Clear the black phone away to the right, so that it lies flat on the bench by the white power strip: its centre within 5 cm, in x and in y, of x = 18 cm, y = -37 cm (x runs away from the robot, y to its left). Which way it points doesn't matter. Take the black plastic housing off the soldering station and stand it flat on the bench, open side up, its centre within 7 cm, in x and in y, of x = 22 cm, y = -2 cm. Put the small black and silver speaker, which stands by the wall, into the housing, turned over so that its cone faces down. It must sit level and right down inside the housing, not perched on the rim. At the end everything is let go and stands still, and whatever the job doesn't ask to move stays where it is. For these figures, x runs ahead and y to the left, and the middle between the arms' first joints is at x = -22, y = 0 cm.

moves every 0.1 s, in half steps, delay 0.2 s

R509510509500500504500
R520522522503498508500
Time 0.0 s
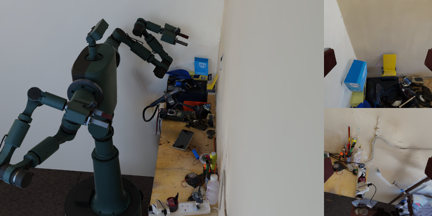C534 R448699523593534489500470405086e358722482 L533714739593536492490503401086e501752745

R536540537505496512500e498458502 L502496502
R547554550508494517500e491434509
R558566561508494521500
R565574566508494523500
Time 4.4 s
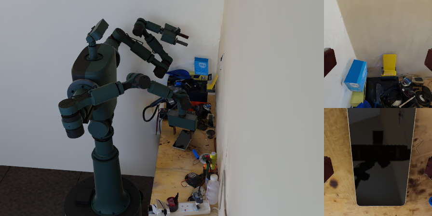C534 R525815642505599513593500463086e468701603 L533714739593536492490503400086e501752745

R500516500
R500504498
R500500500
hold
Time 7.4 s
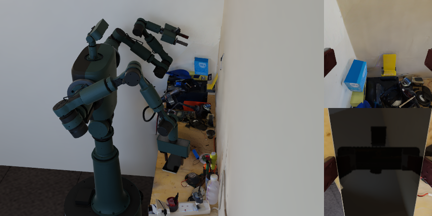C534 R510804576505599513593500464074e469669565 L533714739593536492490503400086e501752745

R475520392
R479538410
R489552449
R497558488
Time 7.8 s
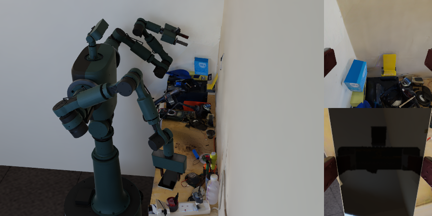C534 R506808553506599512593499464074e471670547 L533714739593536492490503400086e501752745

R500544500
R498530500
R500516500
R500504500
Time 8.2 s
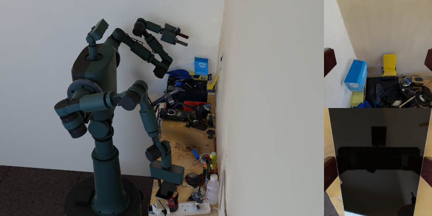C534 R504818551505599513593500464074e474677540 L533714739593536492490503400086e501752745

hold
hold
hold
R500500500500500500514
R500500500500500500512
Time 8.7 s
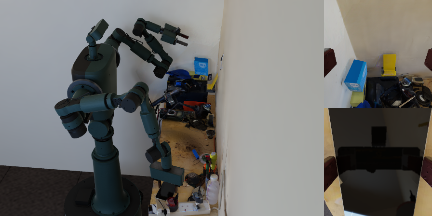C534 R504818551505599513593500464074e475678540 L533714739593536492490503400086e501752745

R500500500500500500506
hold
hold
hold
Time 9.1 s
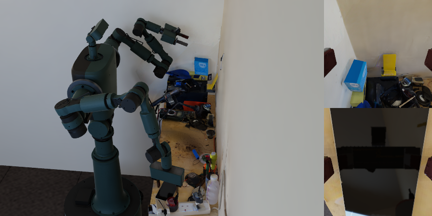C534 R504818551505599513593500464085e474676540 L533714739593536492490503400086e501752745

R500484500
R500468500
R500444502
R500426500
R502428500
R502432500
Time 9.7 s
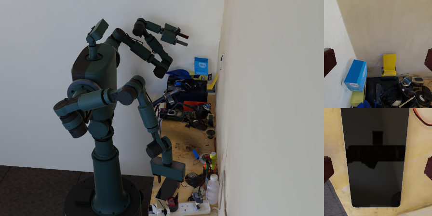C534 R505807551506599513593500464085e470670544 L533714739593536492490503400086e501752745

R500450500
R502468500
R500484500
R500496498
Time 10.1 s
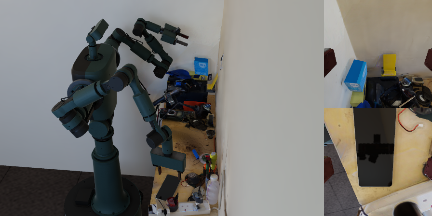C534 R505796552506599513593499464086e464662548 L533714739593536492490503400086e501752745

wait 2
Le500500498
L506500503500498502500e501498492
L513498507502494504500e500496482
L517498510503492506500e501494474
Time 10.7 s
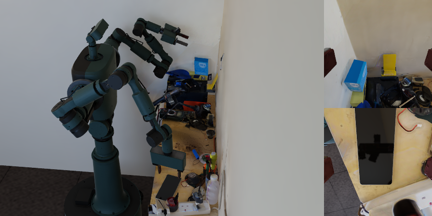C534 R506795551506599513593499464086e463661549 L533714740593537493491503400086e501752743

L521500514503492510500e501492468
L524504518505490512500e498490462
L526510518506490516500e497490454
L528520515506494522500e495488448
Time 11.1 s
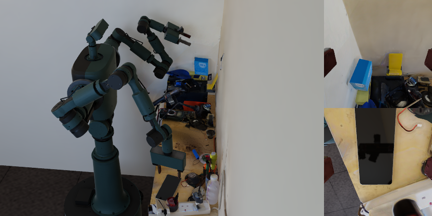C534 R505795551506599513593499464086e463661549 L538714743590543501497506400086e501750737

L527530513507496527500e492484442
L523540508509500531500e490484441
L518548502511506535500e488482439
L515558492512510541500e484480435
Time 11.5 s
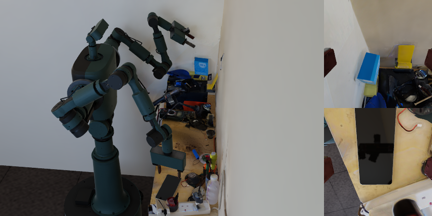C534 R505795551506599513593499464086e463661549 L544721746580560507498513401086e499748725

L508566481512516541500e480478436
L501572472512524545500e477478434
L494572462512530545500e476474436
L487574453510536545500e472476436
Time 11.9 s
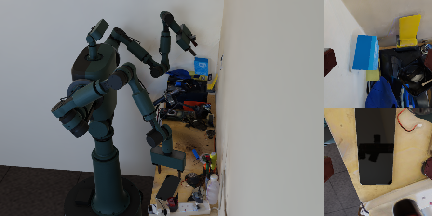C534 R505795551506599513593499464086e463661549 L546735743557582506480520404086e495743712

L481572446510542543500e470476441
L478566442510544539500e469478447
L472562440508544537500e469478449
L470552443507544533500e470480457
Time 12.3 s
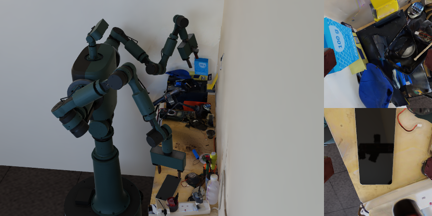C534 R505795551506599513593499464086e463661549 L542750733529596500446516417086e489739700

L470544445507542529500e472482461
L473536452504536524500e475484468
L476528460502530520500e479486474
L483520470501522514500e484490481
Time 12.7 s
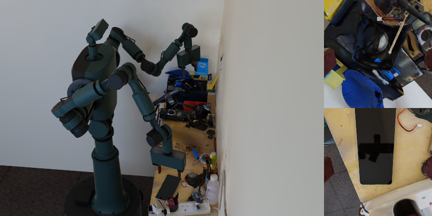C534 R505795551506599513593499464086e463661549 L536761721507600499421505439086e484735692

L490510483503514508500e491496489
L495504494500506502500e496498496
hold
hold
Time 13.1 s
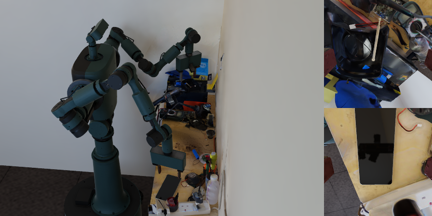C534 R505795551506599513593499464086e463661549 L533763717500600500414500448086e481733689

hold
hold
L491508513500504500460
L482518526500506500460
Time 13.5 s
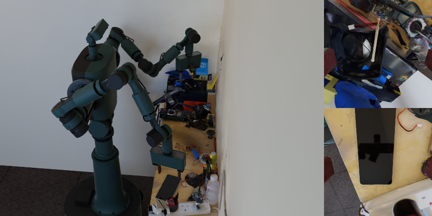C534 R505795551506599513593499464086e463661549 L533764717500600499414500448086e481734689

L470534541500510500460
L461548552500514502471e500564520
L473554533500506502483e496562517
L489556513502500502494
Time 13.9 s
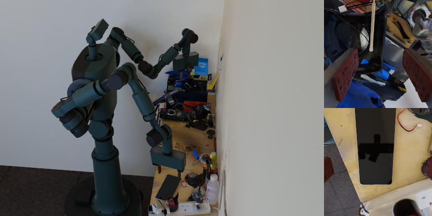C534 R505795551506599513593499464086e463661549 L528769725501600499410500456031e480739689

L498542502
L498530500
L500514500
L500504500
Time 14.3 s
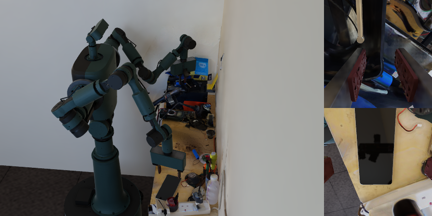C534 R505795551506599513593499464086e463661549 L527778727500600500410500456026e479747691

hold
hold
L500500500498500500475
L500500500498500500475
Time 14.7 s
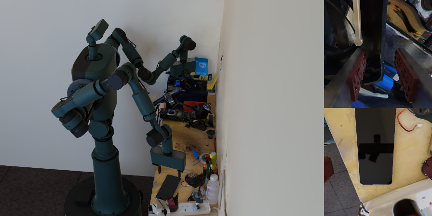C534 R505795551506599513593499464086e463661549 L527778727500600500410500456026e478747690

L500500500500500500490
hold
hold
hold
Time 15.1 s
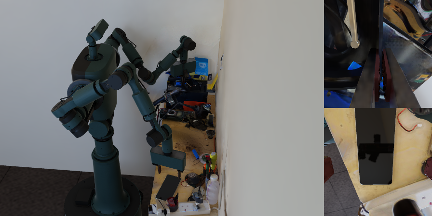C534 R505795551506599513593499464086e463661549 L527779727500600500410500456002e478747691

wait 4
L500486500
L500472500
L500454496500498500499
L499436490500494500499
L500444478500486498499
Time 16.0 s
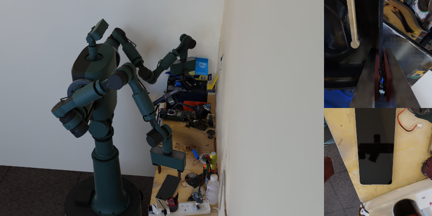C534 R505795551506599513593499464086e463661549 L526774726499600499410499456002e479744690

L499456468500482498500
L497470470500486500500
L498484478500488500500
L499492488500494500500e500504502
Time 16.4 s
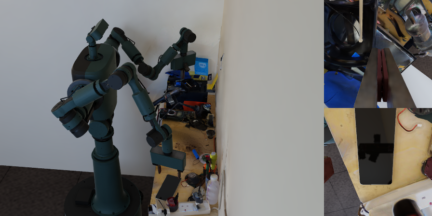C534 R505795551506599513593499464086e463661549 L526764721500600499416500446000e480739689

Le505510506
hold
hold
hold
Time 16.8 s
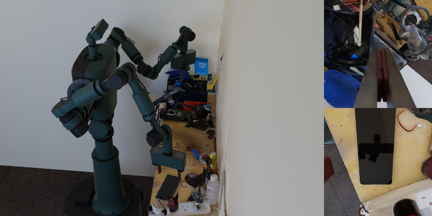C534 R505795551506599513593499464086e463661549 L526762719501600500417500444000e480739689

L501516514500506500524
L503530528500514500524
L502548536500518500514
L502560538500518500500
L500552522500510500500
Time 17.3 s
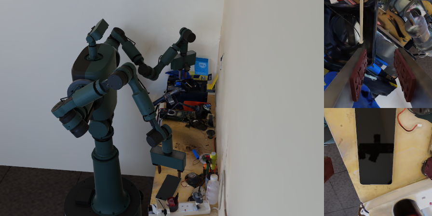C534 R505795551506599513593499464086e463661549 L527768724501600499412500452025e481742691

L498540504
L500532500
L500526500
L500514500
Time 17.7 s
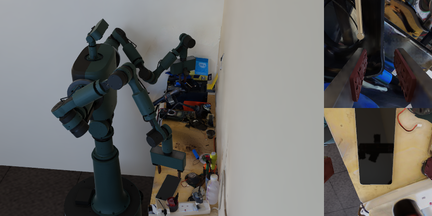C534 R505795551506599513593499464086e463661549 L527777727501600500410501456025e479748692

L500504500
hold
hold
L500500500500500500476
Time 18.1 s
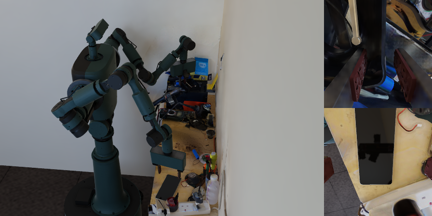C534 R505795551506599513593499464086e463661549 L527779727501600500410500456025e478749692

L500500500500500500476
L500500500500500500490
hold
hold
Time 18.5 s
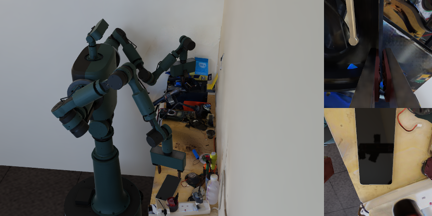C534 R505795551506599513593499464086e463661549 L527779727501600500410500456002e479749692

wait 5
L500498498
L502494498
L504488498
L506484497
L504484498
L504484496
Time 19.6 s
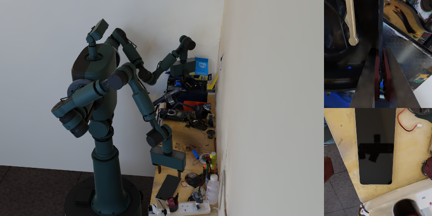C534 R505795551506599513593499464086e463661549 L527778727500600499410500456002e479748692

L502492498
hold
hold
hold
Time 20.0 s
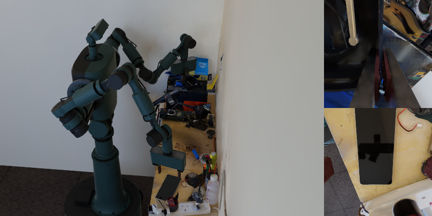C534 R505795551506599513593499464086e463661549 L527776726500600499410500456002e480747692

L500486500
L500474498
L500458484500486500499
L501448472500472500499
L502458462500464500499
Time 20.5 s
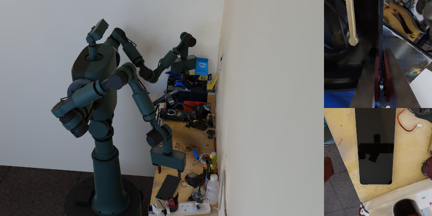C534 R505795551506599513593499464086e463661549 L527771725500600499413499451002e480744691

L502472456500460500499
L500482464500472500499
L500488478500482500499
L499494490500490500499e500506502
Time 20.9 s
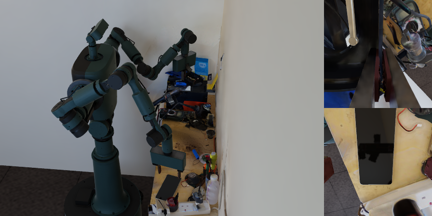C534 R505795551506599513593499464086e463661549 L527764717500600499428499431002e480738688

Le505510506
hold
hold
hold
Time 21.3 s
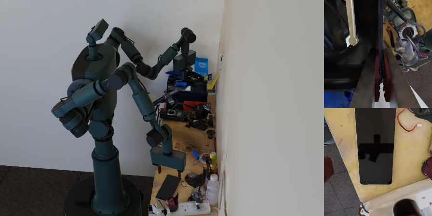C534 R505795551506599513593499464086e463661549 L528763715500600500431500428002e479737687

hold
hold
L502500498e500502500
L508498495502498498499e500502500
L513496489502496496499e500504502
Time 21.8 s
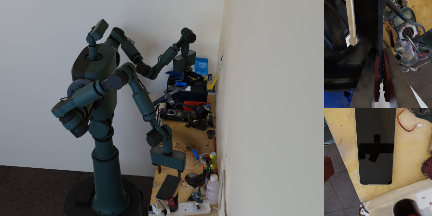C534 R505795551506599513593499464086e463661549 L528763715500600499431500428002e479738688

L518496482499496494499e502508502
L522496478499494492499e502508504
L525494471499492490499e502510504
L529494465497492490499e503512506
